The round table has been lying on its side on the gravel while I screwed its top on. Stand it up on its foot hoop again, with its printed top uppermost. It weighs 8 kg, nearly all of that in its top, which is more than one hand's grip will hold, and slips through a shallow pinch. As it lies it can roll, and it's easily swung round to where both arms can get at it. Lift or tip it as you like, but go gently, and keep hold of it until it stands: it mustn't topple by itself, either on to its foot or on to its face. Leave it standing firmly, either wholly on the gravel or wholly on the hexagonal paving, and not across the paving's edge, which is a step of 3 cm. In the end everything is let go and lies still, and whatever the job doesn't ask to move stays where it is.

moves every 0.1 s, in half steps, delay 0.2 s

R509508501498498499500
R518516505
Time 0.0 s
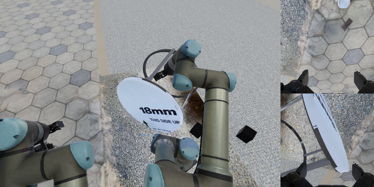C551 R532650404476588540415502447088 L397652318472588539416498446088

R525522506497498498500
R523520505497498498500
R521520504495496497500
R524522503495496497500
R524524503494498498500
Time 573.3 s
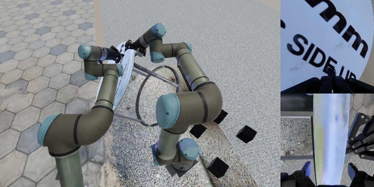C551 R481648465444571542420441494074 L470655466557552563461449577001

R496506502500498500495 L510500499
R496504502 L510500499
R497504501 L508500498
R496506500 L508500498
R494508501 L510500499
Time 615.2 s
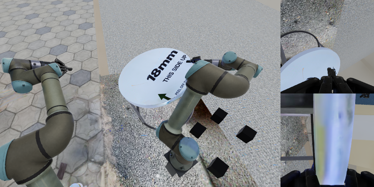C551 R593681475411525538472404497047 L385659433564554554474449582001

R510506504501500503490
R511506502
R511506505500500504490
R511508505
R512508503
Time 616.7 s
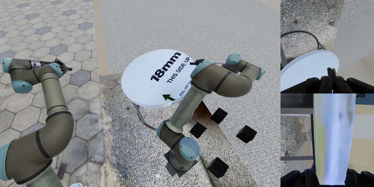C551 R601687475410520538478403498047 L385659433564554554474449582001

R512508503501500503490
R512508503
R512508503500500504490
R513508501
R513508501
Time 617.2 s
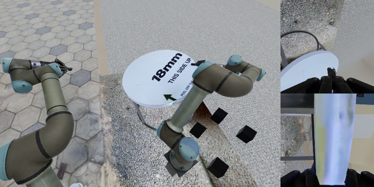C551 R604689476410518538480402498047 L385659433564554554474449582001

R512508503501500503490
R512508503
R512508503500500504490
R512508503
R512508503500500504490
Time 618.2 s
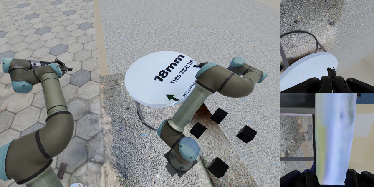C551 R611694476409514538484401498047 L385659433564554554474449582001

R505504503
R506504502
R506504502501500503490
R506504502
R506504502
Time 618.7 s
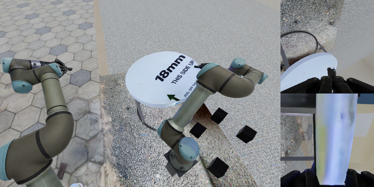C551 R612696476409513539485401498047 L385659433564554554474449582001

R503502502
R503502502
R503502502
R503502502499500502490
R503500502
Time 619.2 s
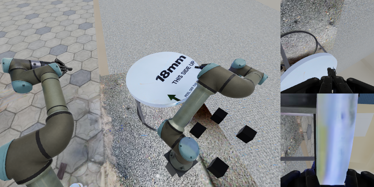C551 R613697476409512539486401498047 L385659433564554554474449582001

R502500501
R502500501
R502500501
R503502502
hold
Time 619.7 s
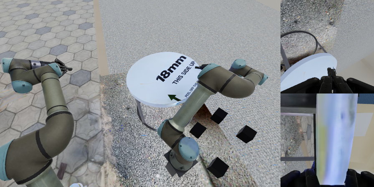C551 R614698476409512539487401499047 L385659433564554554474449582001

R503500502501498503490
R503500502
hold
R501498503
R501500503
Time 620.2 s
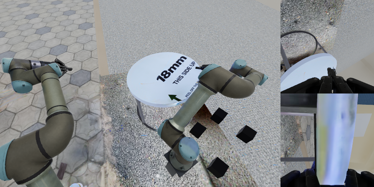C551 R615698476408511538488401499047 L385659433564554554474449582001

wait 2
R499496502
R499496502
R499496502
R499496502
R499496502
R499496502
R499498502
hold
R501500503
R501500503500502500490
R502502501
R502502501
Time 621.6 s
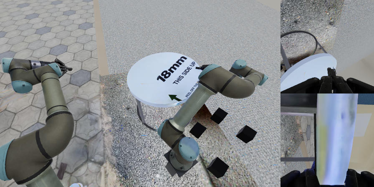C551 R616699477408511538488401499047 L385659433564554554474449582001

R502500501499500502490
R503502502
R505504503
R505504503
R505504503499500502490
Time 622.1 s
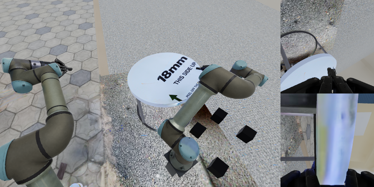C551 R617700477408510539489401499047 L385659433564554554474449582001

R506504502
R506504502
R506504502499500502490
R506504502
R506504502500500504490
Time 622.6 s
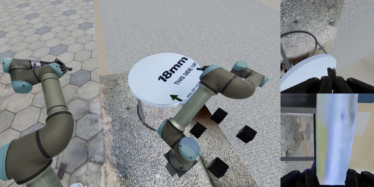C551 R619702477408510539490401500047 L385659433564554554474449582001

R506504502
R506506502
R506506502
R504504500499500502490
R502502501
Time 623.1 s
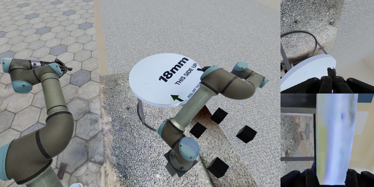C551 R621704477408508539492400500047 L385659433564554554474449582001

R502502501
R502502501
R503504502
hold
hold
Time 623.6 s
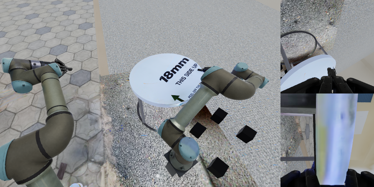C551 R622705477408507539492400500047 L385659433564554554474449582001

R499500502499500502490
R502502501
hold
R501500503
R499500502
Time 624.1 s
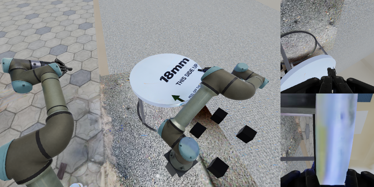C551 R622705477408507540493400501047 L385659433564554554474449582001

R502502501
hold
R502502501501500503490
R501502503
hold
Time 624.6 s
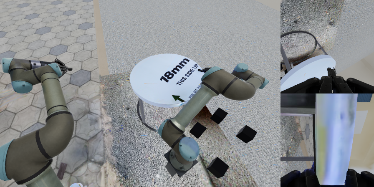C551 R623706477408507540493400501047 L385659433564554554474449582001

R500500500
R500500500500500500490
R502500501
R505502503
R502496504
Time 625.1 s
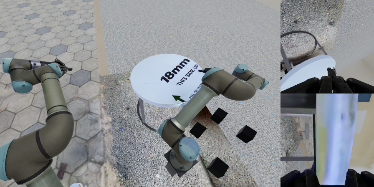C551 R624707477409507540493400501047 L385659433564554554474449582001

R494488501
R487480501
R480472502
R476466501
R471460501
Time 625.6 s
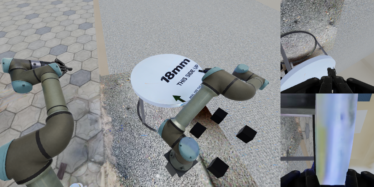C551 R625708477409506540493400501047 L385659433564554554474449582001

R489478502
R489478502
R483472501
R480468502
R487476501
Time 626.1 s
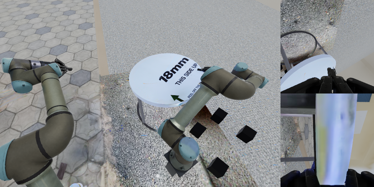C551 R619702477408506539493400501048 L385659433564554554474449582001

R494482501
R501490503
R501490503
R501490503
R501490503
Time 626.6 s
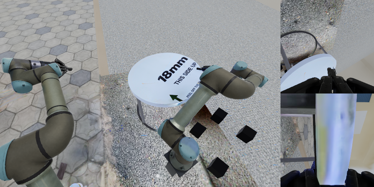C551 R618701477408506539493400501048 L385659433564554554474449582001

R501490503
R501490503
R501490503
R501492503
R501496503
R503498502
R503502502
R505504503
R506506502
R506506502
R506504502
R506506502
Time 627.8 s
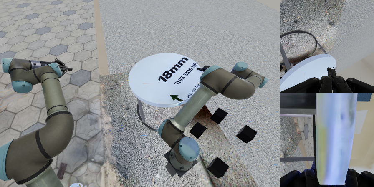C551 R619702477409507540493400501048 L385659433564554554474449582001

R506506502
R506506502499500497490
R506506502
R506504502
R503502502
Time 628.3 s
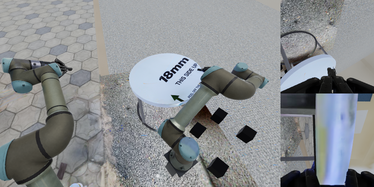C551 R621704477409508540492400501047 L385659433564554554474449582001

R506504502501500503490
R506504502
R506504502
R506504502
R506506502499498502490
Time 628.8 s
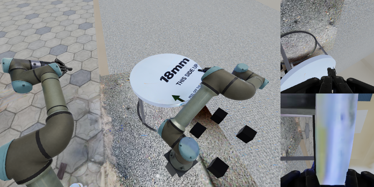C551 R623706477409507540493400501047 L385659433564554554474449582001

R506506502
R503502502
R502502501
R502502501501500503490
R503502502
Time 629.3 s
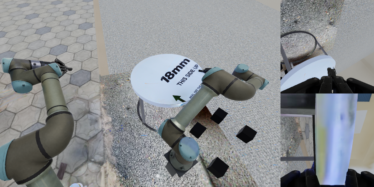C551 R624707477408506540494400501047 L385659433564554554474449582001

R502502501
R502502501
R502502501
hold
R499500502
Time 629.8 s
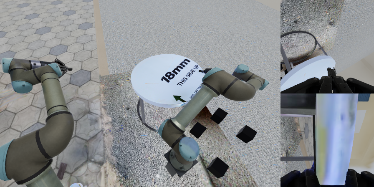C551 R625708477408505540495400501047 L385659433564554554474449582001

R502500501
R502502501
R502502501499500502490
R501502503
hold
R501502503
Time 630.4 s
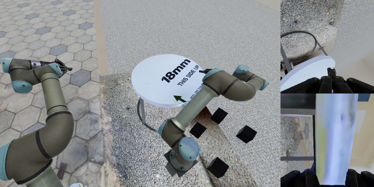C551 R626709477408505540495400501047 L385659433564554554474449582001

hold
R501502503
hold
hold
R499500502
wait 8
R498500503501500503490
R499500502
R501500503
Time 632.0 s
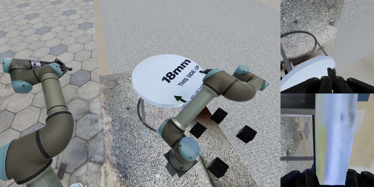C551 R627710477408504540496400501047 L385659433564554554474449582001

R499500502
R501502503
hold
R501502503502500501490
R500502504
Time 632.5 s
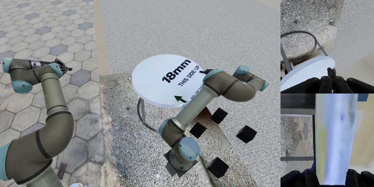C551 R627710477408503540497400501047 L385659433564554554474449582001

R500502504
R498500503
R498500503
R498500503
R498500503
R498500503
R498500503
R498500503
R498500503
R500500504
R500502504
R500502504
R501502506
R501502506499500502490
R501502506
R500502504
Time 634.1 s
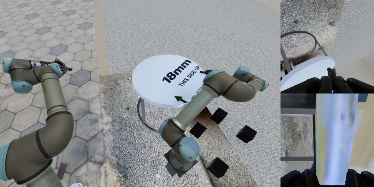C551 R628711477408503540497400500047 L385659433564554554474449582001

R500500504
R500500504
R500500504
R498500503
R498500503
R498500503
R498500503
R498500503
R498500503
R500500504
R500502504
R500502504
R501502506
R501502506
R501502506
R500502504
R500500504
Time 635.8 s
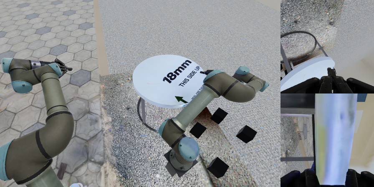C551 R629711477408502539498400501047 L385659433564554554474449582001

R500500504
R500500504
R500500504
R500500504
R500500504
R500500504
R500500504
R500500504
R500502504499500502490
R501502506
R501502506
R501502506
R501502506
R501502506
R501502506
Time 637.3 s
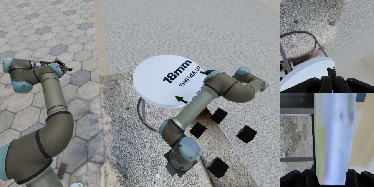C551 R629712477408502539499400502047 L385659433564554554474449582001

R500502504
R498500506
R498500506
R498500506
R498500506
R498500506
R498500506
R498500506
R500500504
R500500504
R499502502
hold
R500502500
R497500501
R497500498
R497500498501500503490
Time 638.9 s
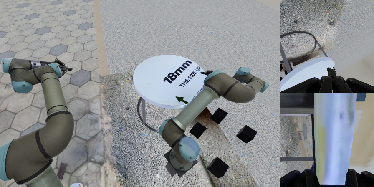C551 R630712477408502540499400501047 L385659433564554554474449582001

R497500498
R496498500
R496500500
R496500500
R496500500
R496500500
R496500500
R496500500
hold
R497500501
hold
R499502502
R501502503
R501502503
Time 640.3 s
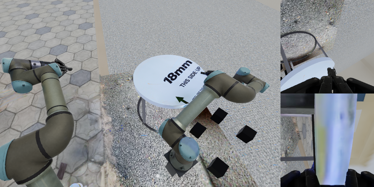C551 R630713477408501540500400501047 L385659433564554554474449582001

R500502504
R500502504
R500500504
R500500504
R500500504
R500500504
R500500504
R500500504
R500500504
R500500504
R500500504
R500500504
R501502503
hold
R500502500
R500502500
R501502498
hold
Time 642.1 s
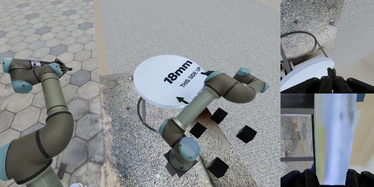C551 R631713476408500540500400501047 L385659433564554554474449582001

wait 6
R500500500
R499500502
R501498503502498501490
R500498504
R500498504
R501498506
R501498506
